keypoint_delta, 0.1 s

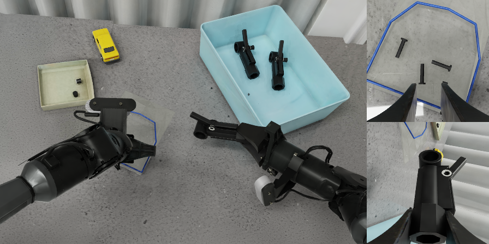R 187 591 325, -68 31 66, -32 -94 12, 30. L -61 655 319, 8 89 46, 100 -7 -5, 21. Camera 714, 9 86 51, 99 -11 0

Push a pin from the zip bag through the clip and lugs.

R501504506484452508508507502 L501513503485501503494496504
